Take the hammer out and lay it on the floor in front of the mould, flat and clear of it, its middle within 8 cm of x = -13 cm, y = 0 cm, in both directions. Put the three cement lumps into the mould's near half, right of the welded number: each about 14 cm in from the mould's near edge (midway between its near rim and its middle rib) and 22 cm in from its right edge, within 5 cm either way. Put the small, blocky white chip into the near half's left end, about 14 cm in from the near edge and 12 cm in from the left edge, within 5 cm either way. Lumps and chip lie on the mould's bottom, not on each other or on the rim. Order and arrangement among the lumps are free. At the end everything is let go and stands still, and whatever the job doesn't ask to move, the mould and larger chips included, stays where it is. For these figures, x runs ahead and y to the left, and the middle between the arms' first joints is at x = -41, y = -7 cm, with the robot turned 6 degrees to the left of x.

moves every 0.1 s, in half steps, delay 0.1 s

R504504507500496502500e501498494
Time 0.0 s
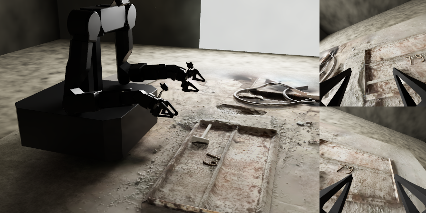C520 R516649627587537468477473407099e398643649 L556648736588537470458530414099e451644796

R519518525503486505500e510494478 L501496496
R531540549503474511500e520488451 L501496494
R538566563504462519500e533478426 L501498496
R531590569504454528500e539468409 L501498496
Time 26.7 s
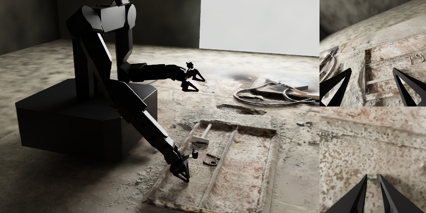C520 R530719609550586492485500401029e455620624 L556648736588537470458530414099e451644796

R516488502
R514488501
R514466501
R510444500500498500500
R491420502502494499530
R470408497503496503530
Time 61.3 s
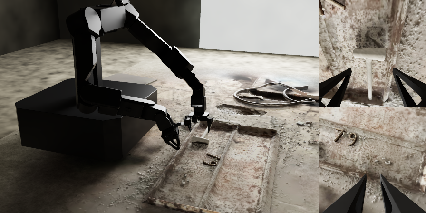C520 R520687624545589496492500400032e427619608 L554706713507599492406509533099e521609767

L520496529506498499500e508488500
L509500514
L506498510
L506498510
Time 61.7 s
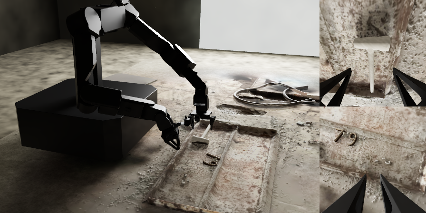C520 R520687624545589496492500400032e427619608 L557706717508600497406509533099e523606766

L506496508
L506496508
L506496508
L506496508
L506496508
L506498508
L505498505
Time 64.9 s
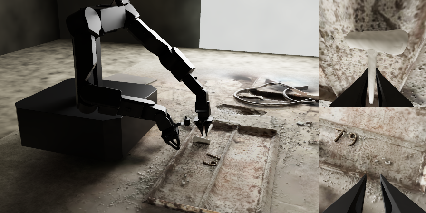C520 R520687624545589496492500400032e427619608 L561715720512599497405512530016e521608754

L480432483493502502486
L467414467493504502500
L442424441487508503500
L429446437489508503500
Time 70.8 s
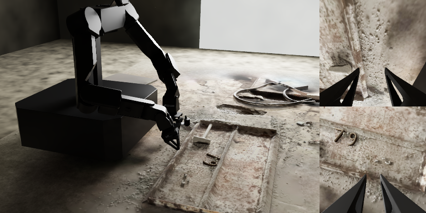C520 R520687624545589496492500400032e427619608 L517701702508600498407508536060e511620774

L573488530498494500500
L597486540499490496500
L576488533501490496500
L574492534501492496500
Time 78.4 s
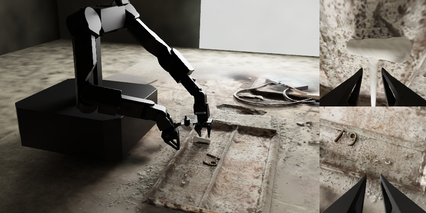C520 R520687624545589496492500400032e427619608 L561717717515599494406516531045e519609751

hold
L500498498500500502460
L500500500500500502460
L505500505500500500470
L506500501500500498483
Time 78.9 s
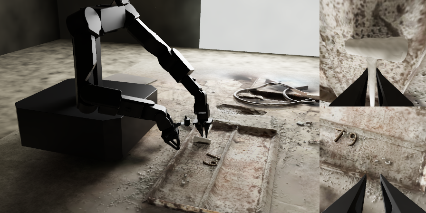C520 R520687624545589496492500400032e427619608 L561717717514599494406515531018e519609751

L505500503502500499482
L505500503503500497482
L505500503
hold
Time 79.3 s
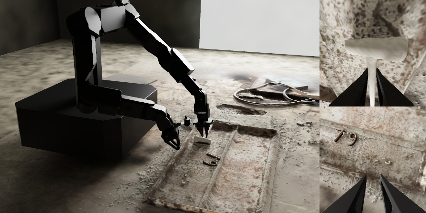C520 R520687624545589496492500400032e427619608 L561717717515599494406516530019e519609750

hold
hold
L498478500
L498456500
L485428492491498504490
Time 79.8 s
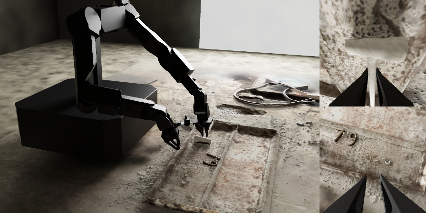C520 R520687624545589496492500400032e427619608 L561716717517599498407517532019e519609751

L476410482490496506490
L458420469488500507490
L438440452486502507490
L423454444487502509490
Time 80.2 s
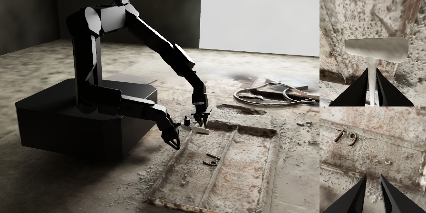C520 R520687624545589496492500400032e427619608 L558703720517599502406515531019e522607772

L413468442487504511490
L418474449489502510490
L429478462492498508490
L428484464492500508490
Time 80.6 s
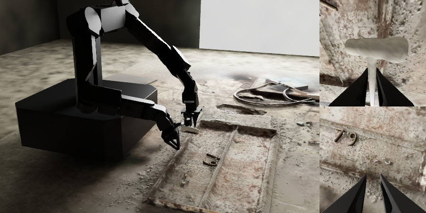C520 R520687624545589496492500400032e427619608 L542699713513599500407513534019e519611776

L423488463491500510490
L421490460491500510490
L418494455491500512490
L418498455491500512490
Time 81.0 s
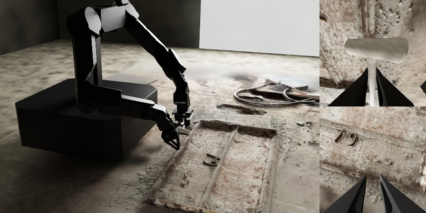C520 R520687624545589496492500400032e427619608 L532700710512599502407511534019e516615777

L416498449491500510490
L411506443491502512490
L409512441491504512490
L419516452493504511490
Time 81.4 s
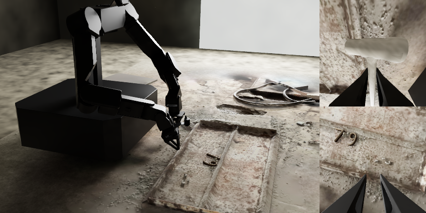C520 R520687624545589496492500400032e427619608 L518703706508600502406507532019e511621776

L433526461494504507490
L450532469495502505490
L466528477
L476526482
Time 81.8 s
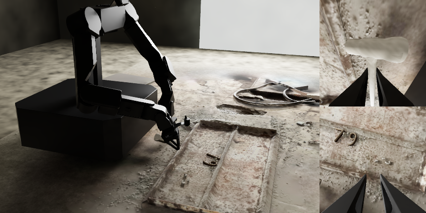C520 R520687624545589496492500400032e427619608 L507709702505600500406504533019e506625771

L484524482
L486518482
L485514484
L486512482
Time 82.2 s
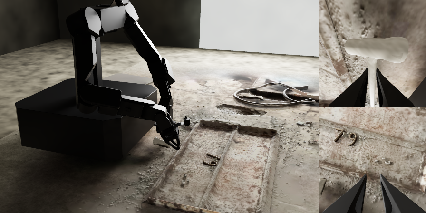C520 R520687624545589496492500400032e427619608 L506714702505600501406504533019e505627769

L488508483
L488508481
L488510481
L486504482
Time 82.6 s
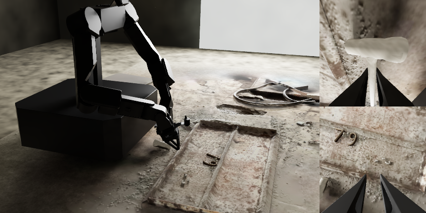C520 R520687624545589496492500400032e427619608 L507717702505600500406504533019e504627768

L486502482
L486506482
L485506484
L483502484
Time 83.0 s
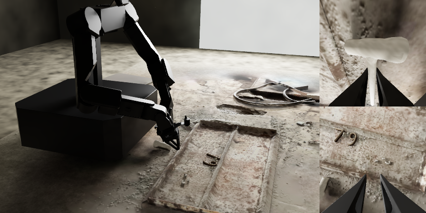C520 R520687624545589496492500400032e427619608 L507718701505600500406505532019e504627767

L483500484
L485500484
L483500484
L483500484
L483500484
L485500484
L483500484
L487498487
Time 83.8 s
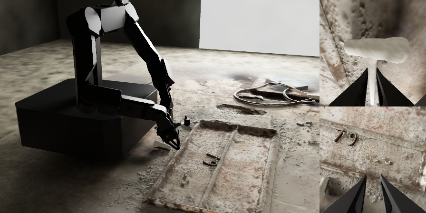C520 R520687624545589496492500400032e427619608 L507718701505600500406505532019e504627767

L489498487
L489500487
L488500489498502501524
L489500487498502501524
L488500489498502501522
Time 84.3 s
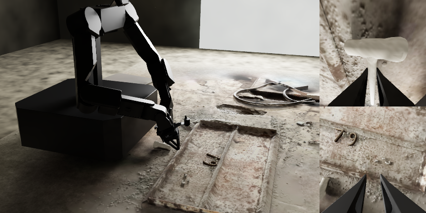C520 R520687624545589496492500400032e427619608 L507718700505600499406505533029e504627766

L493500496500502502505
L496502501
L496502501
L494502501
L495478503
L497456505
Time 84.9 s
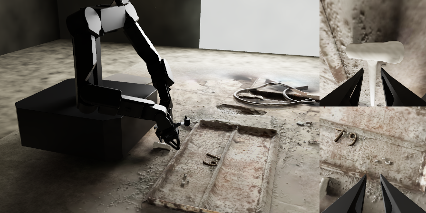C520 R520687624545589496492500400032e427619608 L506717699505600499406505533041e504627767

L508436525492502506513
L531430559489500510513
L550446584492498506508
L543464576492498506500
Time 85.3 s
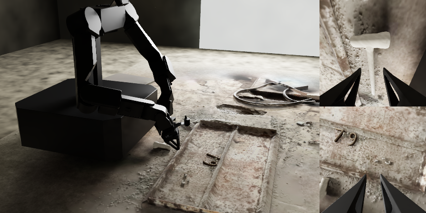C520 R520687624545589496492500400032e427619608 L506708703503600496407504537052e506625774

L525474566491500510500
L513480540494498509500
L523484549495496505500
L522484555490500508500
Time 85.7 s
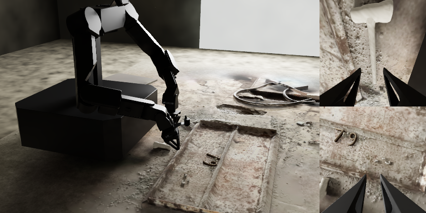C520 R520687624545589496492500400032e427619608 L512704717500600493408503539053e510619789

L528484579492500506500
L531488565
L523490557498498501500
L518490554493502504500
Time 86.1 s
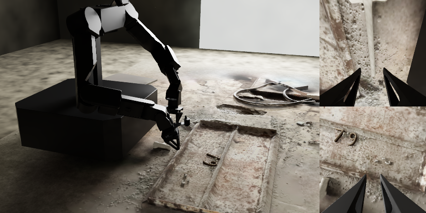C520 R520687624545589496492500400032e427619608 L515703728496599489408501539053e510614799

L528492579495502503500
L532496572
L527498568500498500500
L517502566495502503500
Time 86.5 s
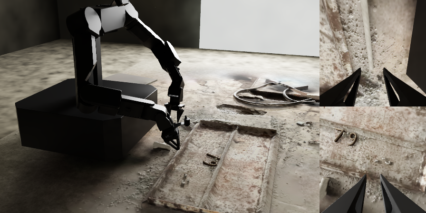C520 R520687624545589496492500400032e427619608 L517702737494599485409500541053e510610806

L521504590498500501500
L524504578
L513512575503498503500
L503516573499502506500
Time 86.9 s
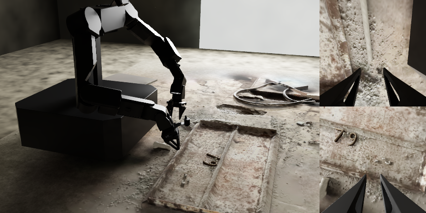C520 R520687624545589496492500400032e427619608 L520702748492597479409501542053e509604813

L502520587501502504500
L509516582506498501500
L503518564
L497522545501500502500
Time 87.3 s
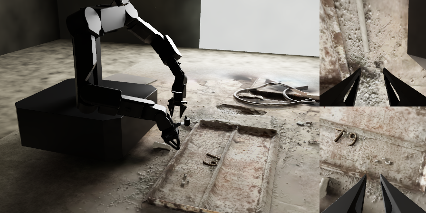C520 R520687624545589496492500400032e427619608 L522704757490597477410501544053e509602817

L496524550501500502500
L495524554
L492520551505498503500
L492520543505498503500
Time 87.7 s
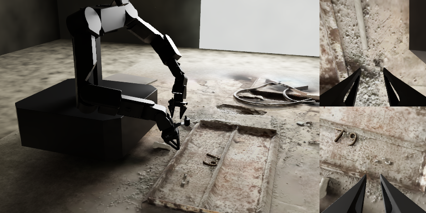C520 R520687624545589496492500400032e427619608 L522707760489596474411502545053e509602817

L493520537505498503500
L492522533
L491524529
L490524524
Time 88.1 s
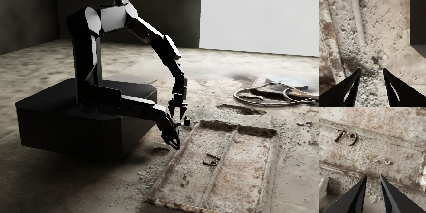C520 R520687624545589496492500400032e427619608 L523709764489596475411501545053e508602817

L489518520
L485512511
L486510507
L486510505
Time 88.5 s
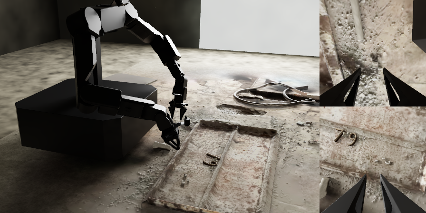C520 R520687624545589496492500400032e427619608 L523710766489596476410501544053e508602817

L486510505
L486508507
L488508507
L488508507
L488508507
L488508507
L486508509
L488508507
L493504504
L497502503
hold
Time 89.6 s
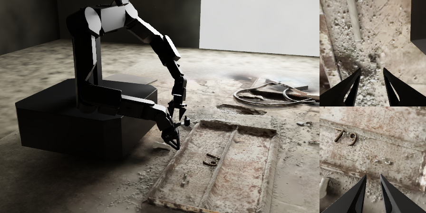C520 R520687624545589496492500400032e427619608 L521711767488597477410500544053e508603817

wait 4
L499512506
L498524510
L496530509
L495528505
L498520500
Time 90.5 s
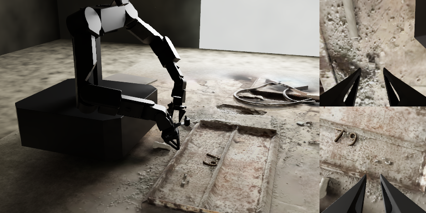C520 R520687624545589496492500400032e427619608 L521715768488596477410500544053e508604816

L500516500
L500516500
L500516502
L498514500
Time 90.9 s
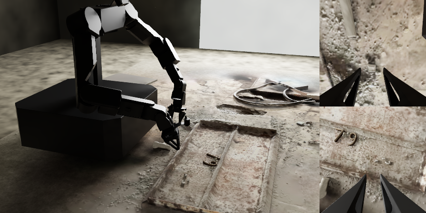C520 R520687624545589496492500400032e427619608 L521719768488597477410500544053e508606814

L500510500
L500510498
L499508498
L499506498
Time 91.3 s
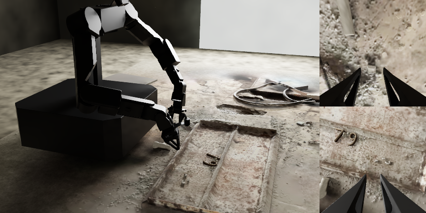C520 R520687624545589496492500400032e427619608 L521720769488597477410500544053e508608812

hold
hold
hold
hold
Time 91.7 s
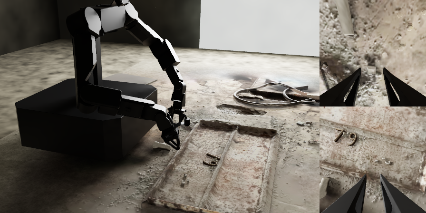C520 R520687624545589496492500400032e427619608 L521721769488597477410499544053e508608812

L499500498498500500460
L499500498498500500460
L498500500500500500460
L498500500500500500480
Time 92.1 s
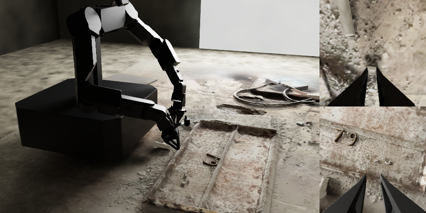C520 R520687624545589496492500400032e427619608 L521721768489596476410500544019e508608812

L498500500500500500483
L498500500500500500483
L498500500500500500483
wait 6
L498476500
L500452500
L508430492494484501490
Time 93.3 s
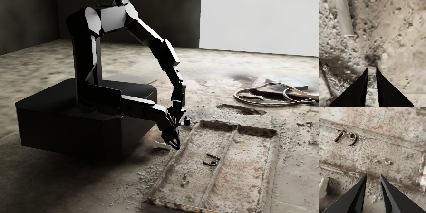C520 R520687624545589496492500400032e427619608 L520720768489597478411500546018e507607813

L527422492492468500490
L544426482490462498490
L544436472488460499490
L554448466488460499490
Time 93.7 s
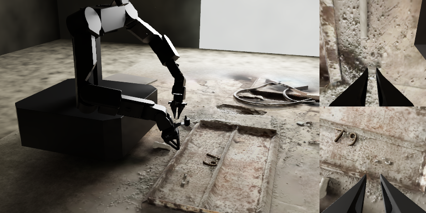C520 R520687624545589496492500400032e427619608 L524709766493597475404501528018e506602820

L561456470490458498490
L567466469490458498490
L562472464488458499490
L565480460488458499490
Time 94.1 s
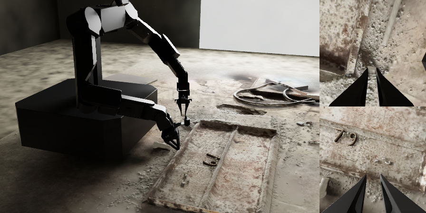C520 R520687624545589496492500400032e427619608 L535702761503595470400504502018e505602821

L562486455488460499490
L564490456490458500490
L566492458489458502490
L568494459487458501490
